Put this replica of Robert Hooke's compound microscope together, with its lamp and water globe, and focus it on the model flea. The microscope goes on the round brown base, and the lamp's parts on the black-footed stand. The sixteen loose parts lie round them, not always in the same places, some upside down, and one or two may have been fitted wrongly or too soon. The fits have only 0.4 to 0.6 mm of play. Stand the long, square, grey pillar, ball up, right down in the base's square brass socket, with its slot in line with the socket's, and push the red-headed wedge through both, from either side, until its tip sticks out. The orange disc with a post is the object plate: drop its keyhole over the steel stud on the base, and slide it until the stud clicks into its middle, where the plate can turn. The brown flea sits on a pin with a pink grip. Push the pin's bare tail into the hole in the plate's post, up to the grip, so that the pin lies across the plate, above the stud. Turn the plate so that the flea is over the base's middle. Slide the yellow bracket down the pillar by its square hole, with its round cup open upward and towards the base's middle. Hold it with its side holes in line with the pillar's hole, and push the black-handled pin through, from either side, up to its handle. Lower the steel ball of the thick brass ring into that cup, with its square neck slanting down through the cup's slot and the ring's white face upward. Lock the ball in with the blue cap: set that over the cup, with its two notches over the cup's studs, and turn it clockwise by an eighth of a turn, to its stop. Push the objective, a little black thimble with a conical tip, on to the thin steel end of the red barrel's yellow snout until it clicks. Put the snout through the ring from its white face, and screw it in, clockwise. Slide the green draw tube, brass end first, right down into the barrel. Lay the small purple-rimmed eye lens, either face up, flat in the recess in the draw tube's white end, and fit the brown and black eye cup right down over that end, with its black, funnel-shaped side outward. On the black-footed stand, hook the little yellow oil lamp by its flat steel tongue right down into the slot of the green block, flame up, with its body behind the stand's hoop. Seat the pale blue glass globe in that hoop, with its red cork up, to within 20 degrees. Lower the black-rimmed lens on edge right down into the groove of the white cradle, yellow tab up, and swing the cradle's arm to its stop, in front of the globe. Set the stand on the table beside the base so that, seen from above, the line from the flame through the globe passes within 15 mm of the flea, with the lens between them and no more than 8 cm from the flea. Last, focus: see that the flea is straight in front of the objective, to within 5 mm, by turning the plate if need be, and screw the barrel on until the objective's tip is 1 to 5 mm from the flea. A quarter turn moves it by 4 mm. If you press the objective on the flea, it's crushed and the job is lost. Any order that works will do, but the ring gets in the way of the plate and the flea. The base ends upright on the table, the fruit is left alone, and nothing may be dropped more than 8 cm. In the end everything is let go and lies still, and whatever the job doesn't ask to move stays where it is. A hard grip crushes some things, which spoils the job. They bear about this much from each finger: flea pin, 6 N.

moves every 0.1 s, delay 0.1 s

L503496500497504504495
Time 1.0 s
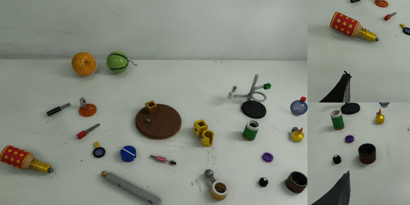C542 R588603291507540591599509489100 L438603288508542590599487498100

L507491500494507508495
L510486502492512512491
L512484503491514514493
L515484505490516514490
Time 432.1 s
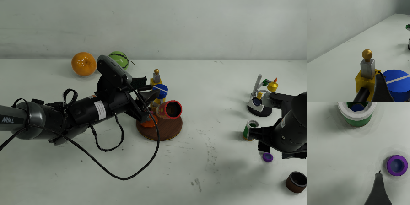C542 R573623342508595531597500476043 L502596368574515566565512425042

R503514508502501500500
R504513507
R503511506
R503511506
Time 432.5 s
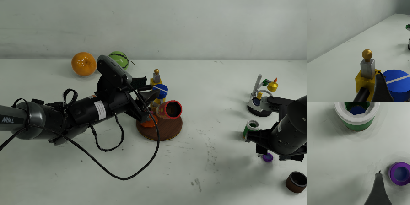C542 R573627343508594532597500476043 L502596368574515566565512425042

R503511506
R503511506
R503509505
R503506505
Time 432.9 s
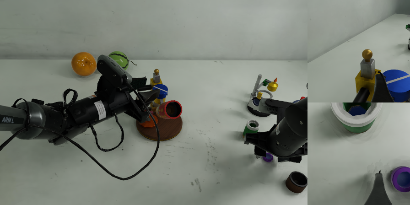C542 R574629344509594532597500476043 L502596368574515566565512425042

R502504504
R502503504
R502503504
R502503503
R502502503
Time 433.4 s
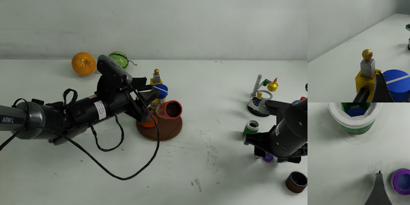C542 R574630344509594532597500475043 L502596368574515566565512425042

R501501502
hold
hold
hold
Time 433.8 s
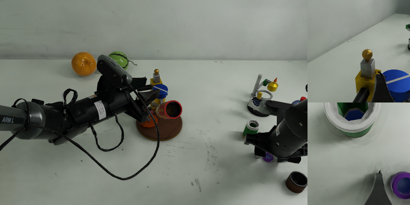C542 R574631345508594533597500475043 L502596368574515566565512425042

R500500500500500500460
R500500501500500500460
R500500500500500500472
R500500500500500500478
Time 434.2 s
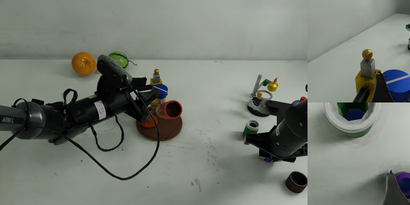C542 R574631345508594533597500475023 L502596368574515566565512425042

R500500500500500500478
R500500500500500500478
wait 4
R499493501 L499486494499501501500
R499486502 L498473487499502501500
R499484502 L498470485499502502500
R497473507499503500490 L497461477499502502500
